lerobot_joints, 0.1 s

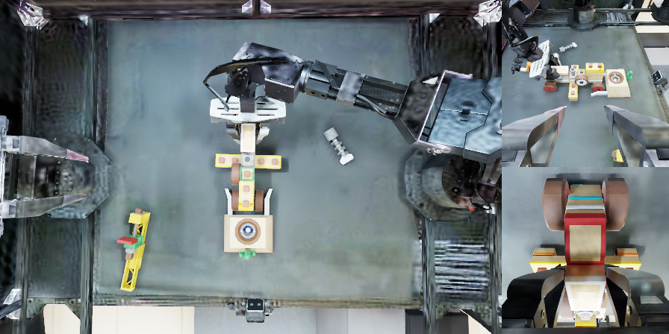R joints -22 37 -23 25 85 66, 93 20 83, -44 1 -90, -2 -100 0, 31. L joints -1 -62 40 1 58 -2, 0 257 314, -1 -80 -60, -100 2 0, 43. Camera -1 1 700, 4 2 -100, 1 -100 -2
{"right_j1.pos": -22.0, "right_j2.pos": 36.8, "right_j3.pos": -23.2, "right_j4.pos": 24.7, "right_j5.pos": 85.2, "right_j6.pos": 65.7, "right_grip.pos": 51, "left_j1.pos": -1.2, "left_j2.pos": -62.5, "left_j3.pos": 40.4, "left_j4.pos": 1.1, "left_j5.pos": 58.2, "left_j6.pos": -1.5, "left_grip.pos": 71}

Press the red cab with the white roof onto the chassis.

{"right_j1.pos": -21.7, "right_j2.pos": 37.3, "right_j3.pos": -23.1, "right_j4.pos": 25.9, "right_j5.pos": 85.6, "right_j6.pos": 66.0, "right_grip.pos": 0, "left_j1.pos": -0.1, "left_j2.pos": -60.7, "left_j3.pos": 40.8, "left_j4.pos": -0.4, "left_j5.pos": 57.6, "left_j6.pos": 0.2, "left_grip.pos": 72}
